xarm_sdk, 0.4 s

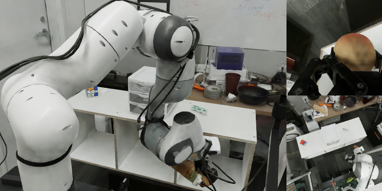R 489 -307 -151, 33 -22 -92, 53 85 -1, 67. Camera -369 -379 561, 86 33 -40, 36 -93 0
arm.set_servo_cartesian([488.5, -306.9, -151.4, -179.5, 23.5, 148.2])
arm.set_gripper_position(647)

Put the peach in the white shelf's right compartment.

arm.set_servo_cartesian([562.7, -318.3, -242.6, -180.3, 29.5, 150.0])
arm.set_gripper_position(255)
